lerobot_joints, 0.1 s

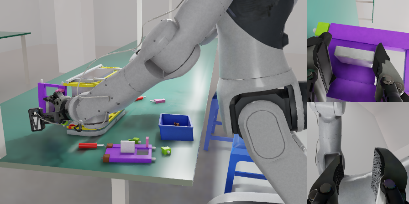R joints -44 -61 17 -74 64 19 72, 252 61 217, -45 89 6, -62 -27 -74, 32. L joints 49 -62 -26 -50 -51 -26 -3, 596 189 103, 88 -43 -19, 16 -11 98, 44. Camera -28 1159 452, 25 -92 -29, -97 -26 0
{"right_j1.pos": -43.6, "right_j2.pos": -61.2, "right_j3.pos": 16.7, "right_j4.pos": -74.0, "right_j5.pos": 63.7, "right_j6.pos": 19.1, "right_j7.pos": 71.7, "right_grip.pos": 27, "left_j1.pos": 48.9, "left_j2.pos": -62.3, "left_j3.pos": -26.3, "left_j4.pos": -50.4, "left_j5.pos": -50.8, "left_j6.pos": -25.7, "left_j7.pos": -3.2, "left_grip.pos": 37}

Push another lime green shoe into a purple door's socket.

{"right_j1.pos": -43.6, "right_j2.pos": -61.2, "right_j3.pos": 16.7, "right_j4.pos": -74.0, "right_j5.pos": 63.7, "right_j6.pos": 19.1, "right_j7.pos": 71.7, "right_grip.pos": 28, "left_j1.pos": 49.7, "left_j2.pos": -60.5, "left_j3.pos": -26.3, "left_j4.pos": -54.0, "left_j5.pos": -51.0, "left_j6.pos": -23.4, "left_j7.pos": -2.5, "left_grip.pos": 0}
